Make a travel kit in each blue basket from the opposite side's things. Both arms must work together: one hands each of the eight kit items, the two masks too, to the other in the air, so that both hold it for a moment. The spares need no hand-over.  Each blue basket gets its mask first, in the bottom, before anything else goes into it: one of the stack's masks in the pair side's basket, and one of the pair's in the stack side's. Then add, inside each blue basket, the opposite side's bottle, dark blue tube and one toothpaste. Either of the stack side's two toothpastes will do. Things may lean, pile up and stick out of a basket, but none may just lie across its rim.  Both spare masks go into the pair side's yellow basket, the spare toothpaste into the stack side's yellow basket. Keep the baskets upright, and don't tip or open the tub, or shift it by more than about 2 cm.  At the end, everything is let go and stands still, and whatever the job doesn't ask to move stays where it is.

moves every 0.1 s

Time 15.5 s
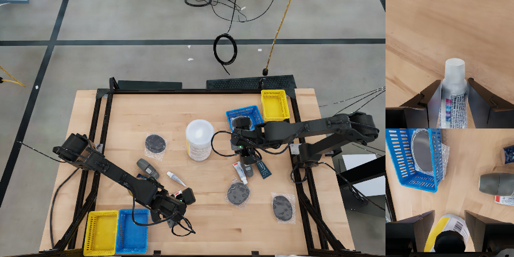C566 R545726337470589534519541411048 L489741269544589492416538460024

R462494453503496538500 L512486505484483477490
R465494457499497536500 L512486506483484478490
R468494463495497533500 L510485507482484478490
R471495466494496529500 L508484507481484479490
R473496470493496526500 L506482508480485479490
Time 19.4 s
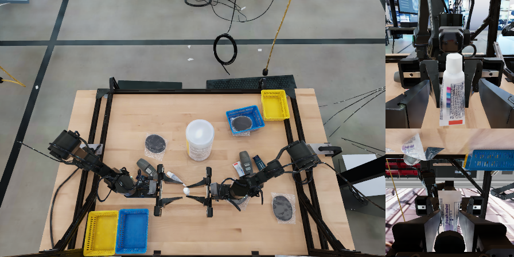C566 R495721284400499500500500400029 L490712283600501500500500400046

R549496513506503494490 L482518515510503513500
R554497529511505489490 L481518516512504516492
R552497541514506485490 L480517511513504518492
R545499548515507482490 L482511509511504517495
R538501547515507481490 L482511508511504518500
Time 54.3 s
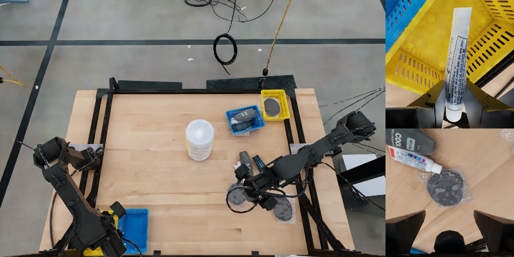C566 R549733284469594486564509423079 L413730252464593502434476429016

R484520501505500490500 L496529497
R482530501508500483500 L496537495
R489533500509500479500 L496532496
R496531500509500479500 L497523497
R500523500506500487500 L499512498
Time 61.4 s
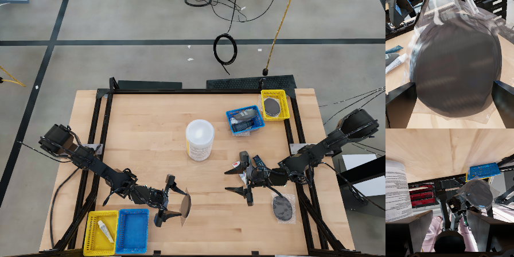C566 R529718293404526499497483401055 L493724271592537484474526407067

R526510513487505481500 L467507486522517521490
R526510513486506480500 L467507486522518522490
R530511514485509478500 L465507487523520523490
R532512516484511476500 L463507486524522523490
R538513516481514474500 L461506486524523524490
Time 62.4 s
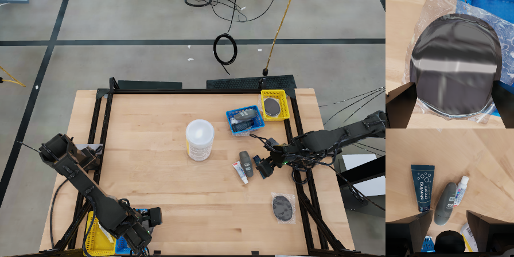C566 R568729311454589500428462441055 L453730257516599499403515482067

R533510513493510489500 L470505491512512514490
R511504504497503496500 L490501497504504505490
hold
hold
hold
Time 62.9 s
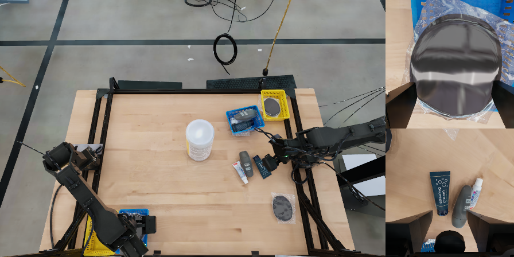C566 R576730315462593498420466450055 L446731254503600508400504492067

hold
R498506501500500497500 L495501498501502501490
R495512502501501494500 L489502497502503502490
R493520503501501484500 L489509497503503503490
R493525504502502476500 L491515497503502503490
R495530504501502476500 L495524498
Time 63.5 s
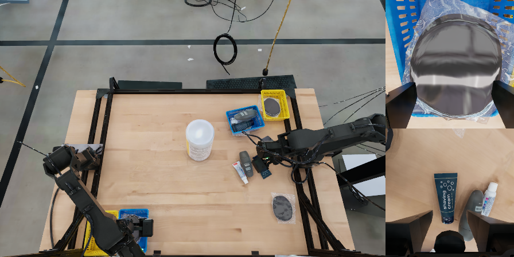C566 R574737316482598500414484451055 L442734253501599512400501496067

R497534502500502480500 L498529499
R499529501500501489500 L500525500
R499522500500500496500 L501519500
R500514500500500499460 L500511499
R500508500500500500460 L500508500
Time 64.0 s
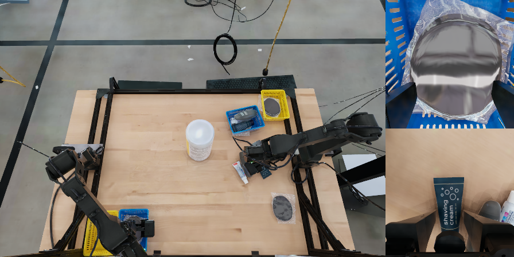C566 R573750317500600501412500452038 L442744253500599512400501496067

R500503500500500500460 L500503500500500500514
R501501500500500499469 L500501500500500500507
R501501500500500500469 L499500500500500500505
R501501500500500500469
hold
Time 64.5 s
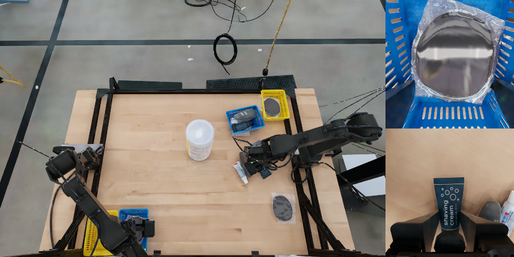C566 R573750316499600501412500452032 L442745253500599512400501496073

hold
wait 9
R501498500 L500493500
R501495500 L500486501
R495481499501496503490 L508471501497498497500
R490469498502493507490 L516460503495496494500
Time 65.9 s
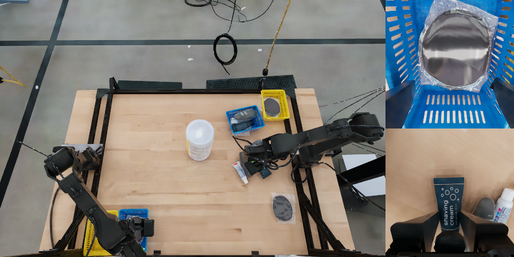C566 R572745316496600501414498450032 L443737253502599510400502495073

R474466493506484517490 L535464507488488486478
R461468490509477524490 L548473510482482479478
R455472487511474529490 L549481512479479477486
R458476486512475530490 L545483512479479476500
R461480484514476530490 L539485513479479477500
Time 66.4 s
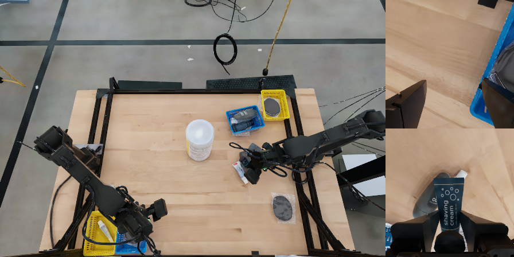C566 R553732310453588506446477419032 L465726258538592487413530460052

R462481484515478531490 L537485513478479477500
R464482483515481531490 L535484514477479477500
R466483482515484530490 L534484514477479478500
R469483482514487528490 L533484516477480478500
R472486483512490526490 L532484517477481478500
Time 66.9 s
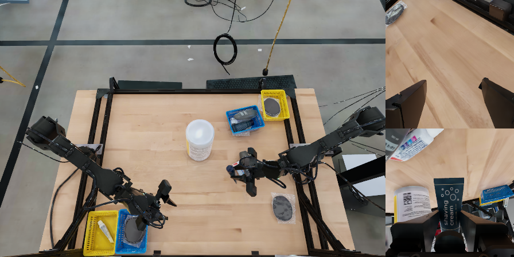C566 R535724301415552502486481403032 L483718265577561478449536422051

R475487483510493523490 L530485518478482478500
R476487482510494522490 L530483518478482479500
R476488481509496520490 L529484520478484479500
R476488480508497520490 L530483522478485479500
R473486477507499520490 L532481524479486479500
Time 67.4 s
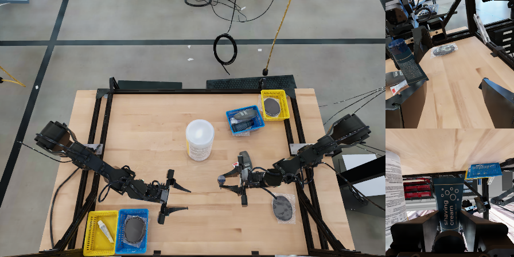C566 R522718291402517498500493400032 L498710275597520489486515402051

R470484474506500520490 L534480525480487480500
R475488479504501514490 L527485520486491486500
R482492485502501509490 L519489513492494491500
R491496493501500504490 L509494505496498496500
R497498498 L503499502
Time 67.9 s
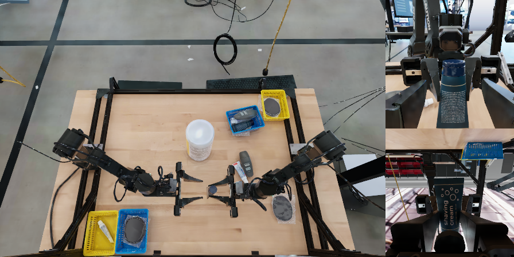C566 R513713283400499499501499400032 L509704282600500500500500400051

hold
hold
hold
L505501500
L510501499
L517499499
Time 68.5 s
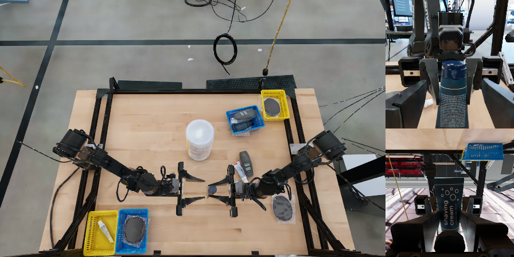C566 R513713283400499499501500400032 L511705282600501500500499400051

L521499500
L519499500
L514499499
L509499499501500500460
L505498499500500500460
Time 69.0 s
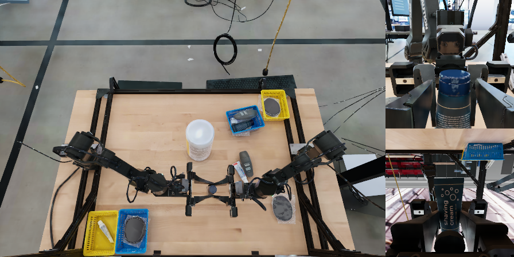C566 R513713283400499499501500400032 L518705282600501500500499400034

L502499501500499500461
L501499501500499499473
L501500500500500500473
L501500500500500500473
hold
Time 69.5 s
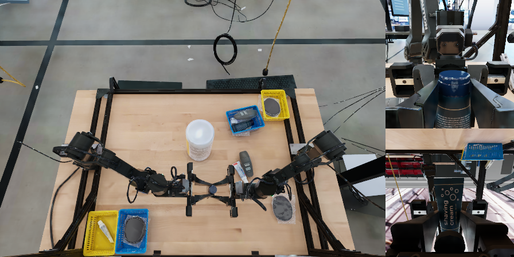C566 R513713283400499499501500400032 L518705282600501500500500400028

hold
hold
R500500499500500500524
R500500500500500500524
R509500500500500500521 L493499501
R518502500 L484500500
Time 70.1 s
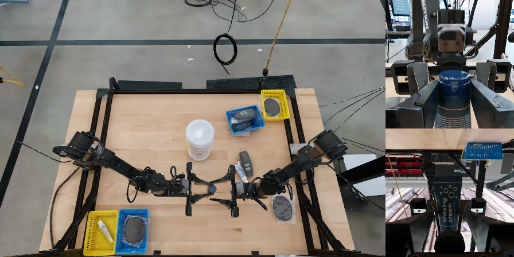C566 R514713283400499499501500400054 L518705283600501500500500400028

R516509514497501492500 L468507492505505506490
R510515530495501484500 L456510485511510511490
R510518533493502478509 L452516474517516517490
R514516527492503477509 L454520469521520520490
R517513523489506477505 L458518469522523521490
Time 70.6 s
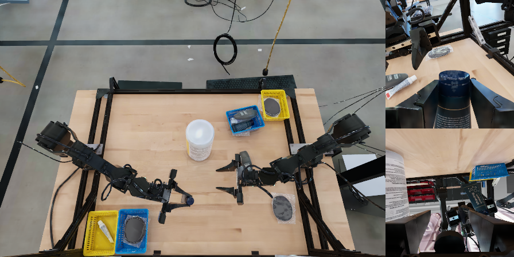C566 R521718294403525502496491400062 L498710273596524483479517404028

R518512521488508477500 L460518472521524521490
R520512519487510476500 L461516475520525520490
R521511519486512474500 L461515476520525521490
R523512520483516472500 L460515477519526521490
R525512520481520470500 L460514478518526521490
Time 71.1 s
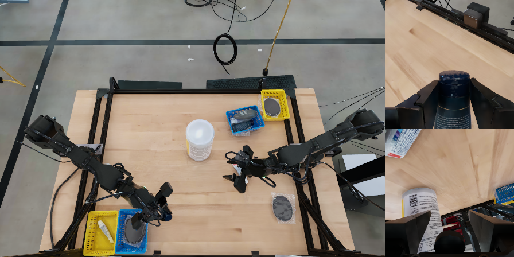C566 R532724306428569510463475410062 L476719259561569461428527436028

R527513520481523470500 L458515478517526522490
R528512520481525470500 L456514477516527523490
R529512520482528471500 L452516476514527524490
R530512520483529471500 L449516475513527524490
R530512521485528473500 L448516475512524522490
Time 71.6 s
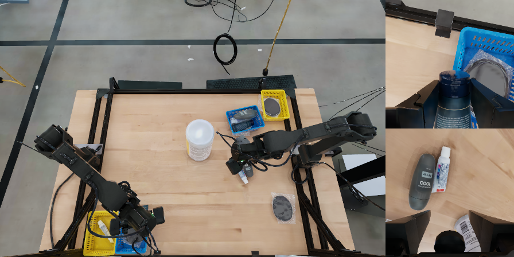C566 R545729316471595510420482443062 L455726249514592462403504476028

R530512522487527476500 L449516475510521520490
R523509517491520483500 L463512482506513513490
R517507512495513489500 L477508488503507507490
R508504505498505495500 L491503494501503503490
R503502502 L497501498
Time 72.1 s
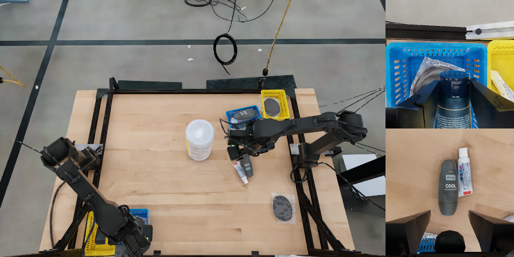C566 R555732323499600501404500472062 L439730240486595471401485496028

hold
hold
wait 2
R501508500 L498507500
R500515500 L498514499
R499525500 L497524499
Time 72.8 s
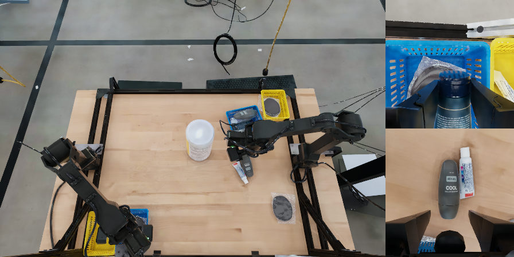C566 R555737323500600501404500472062 L439734240486595471401484497028

R499531500 L497531499
R500527500 L498528500
R500520500 L498520500
R499511500500500500460 L499511500
R499506500500500500460 L499507501
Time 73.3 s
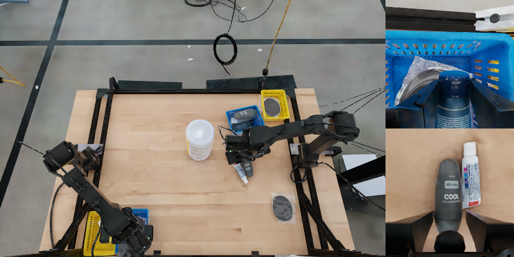C566 R555746323500600501404500471047 L437744240486595471401484497028

R499502500500500501460 L500503500500500499514
R501502500500500500460 L500501500500499499510
R500501500500500500460 L500500499500500500508
R500502500500500500460
hold
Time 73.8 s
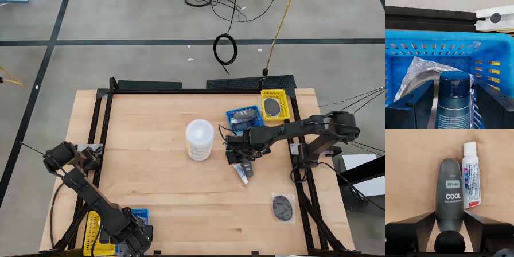C566 R555747323499600501404500471044 L437745240486595471401485496037

hold
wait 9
R501498500 L501493501
R501495500 L501485501
R495482498501496503490 L507469502499498498500
R489470497503492507490 L513457503499497497500
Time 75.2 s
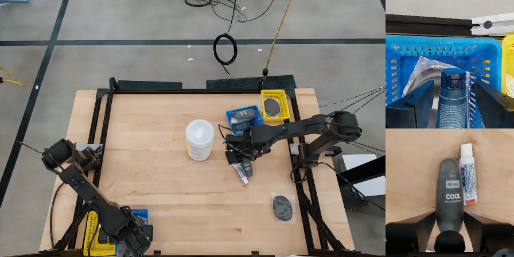C566 R554742323497600501405497469044 L439737240488595470401486495037

R477468493508483516490 L535464509495488488524
R469472489512475522490 L554479517491481479524
R466476485514472526490 L557489521488475476516
R468480484515473526490 L550491521487474476500
R471482483516475527490 L542493521486474477500
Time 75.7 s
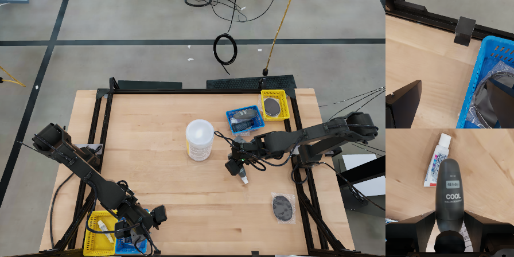C566 R539731316456589510433475430044 L463728249533585459409517461061

R472482482517475527490 L540493521484474477500
R474483480518477528490 L537494523484474478500
R474484478518479529490 L535494523483474480500
R477485477517483528490 L532494524483476481500
R479484478516486527490 L530495524483477481500
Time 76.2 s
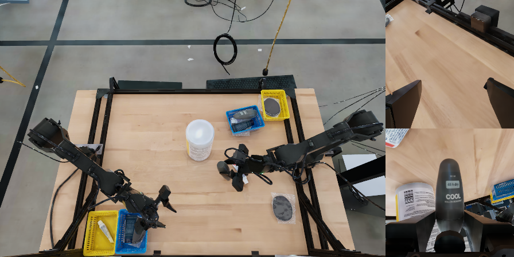C566 R527724307419559507474476406044 L479725258574556464441529424061

R483485477514489524490 L528496524483479482500
R484486477513491523490 L526497525482480483500
R485487475511493522490 L527496528482481483500
R487487474510494522490 L527496529482481483500
R487486471509497521490 L530496533482482483500
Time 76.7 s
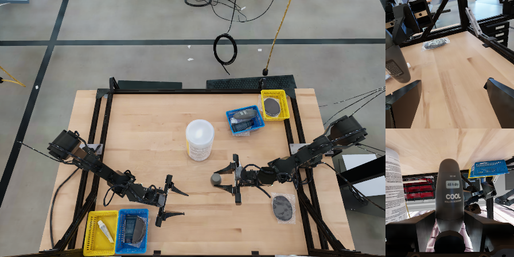C566 R518717293402518500498492400044 L495722273598517486484515402061

R486486469508498520490 L531496535482483483500
R487487475505499515490 L525496527486488488500
R489491482503500509490 L517497517492493493500
R494495490501500504490 L509499508497497497500
R498498497 L503501503
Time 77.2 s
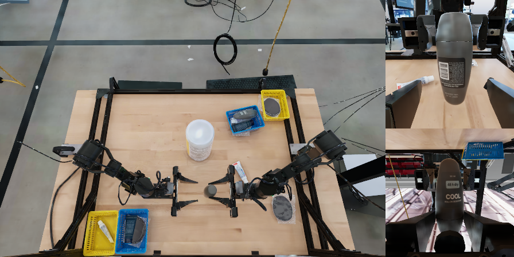C566 R513713283400499499501499400044 L505721283600501501501500400061

hold
hold
hold
L506500500
L512500499
L520500499
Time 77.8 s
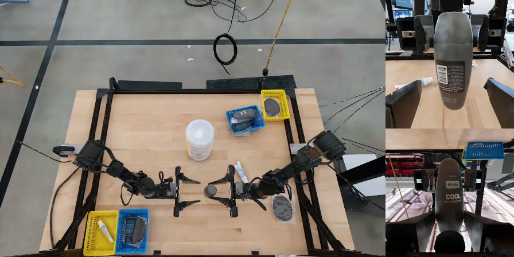C566 R513713283400499499501499400044 L508721282600501500500499400061

L525500499
L523499500
L517499500
L509500500500500500460
L505500500500500500460
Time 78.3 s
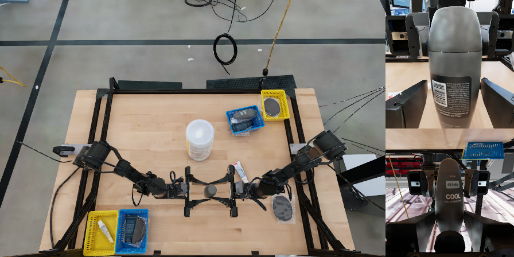C566 R513713283400499499501499400044 L516722283600501500500499400046

L502500500500500500460
L501500500500500500460
L501499500500500499460
L501499500500500499460
hold
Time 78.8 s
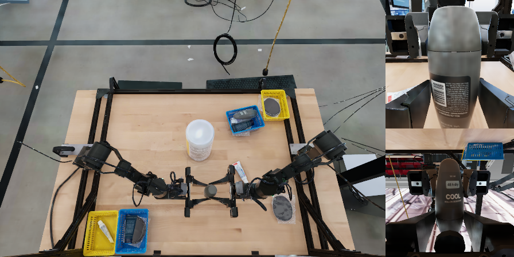C566 R514713283400499499501499400044 L517722282600501500500500400042

hold
hold
R499499500500500500524
R499498500500500500524
R508499500500500501521 L492500500
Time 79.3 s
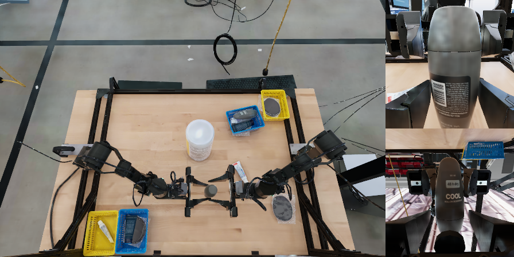C566 R514713283400499499501499400064 L516722282600501500500500400042

R518501500500500500505 L482500500
R518508507493498492500 L467505486508505508490
R513515515487496484500 L457506472516511516490
R515518516482497479475 L454507470522515521490
R519514512481499478475 L455509475525518523490
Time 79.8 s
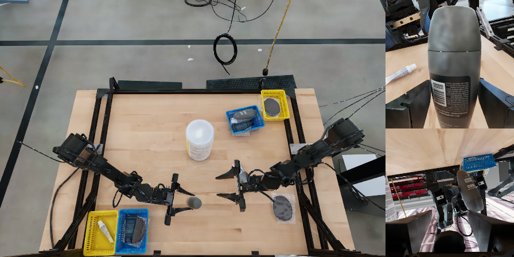C566 R521717287401516495502484401058 L501724274597520489486516402042

R520512510481502476484 L459505480525519521490
R521512509480504475500 L461506481524519520490
R523511509479507474500 L462505483524520520490
R525511509478510473500 L462505485525522521490
R528512510477514471500 L459505485525524522490
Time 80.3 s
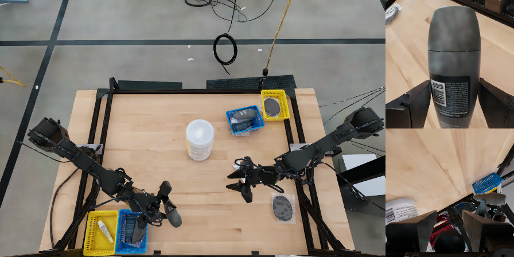C566 R533723293419558493474453416042 L479726264571565474439539431042

R530512510476517469500 L456505484525526522490
R534513511478520469500 L453505483525527522490
R537513511479523470500 L451504483525527522490
R541514512483523472500 L447505483524526522490
R543514513485523474500 L445506483522524521490
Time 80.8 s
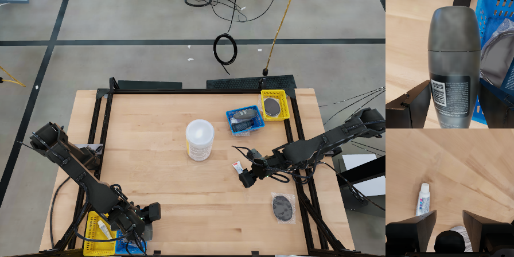C566 R551729299455589492423457453042 L454728255528595484405525483042

R534511510490516482500 L459504486514516514490
R525508508494510489500 L472502490508510509490
R512504504498504496500 L488501496503503504490
R505503502 L496501499
hold
